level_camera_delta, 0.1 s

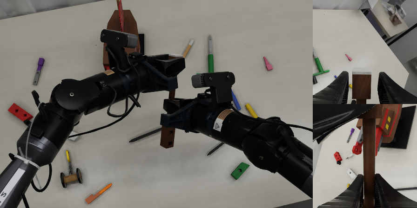R 32 652 228, -63 60 49, 77 56 30, 12. L 29 599 295, 76 39 52, 63 -60 -49, 34. Camera 904, 0 94 33, 100 0 0

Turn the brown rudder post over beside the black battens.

R500500500500500500488 L500500500500500500497
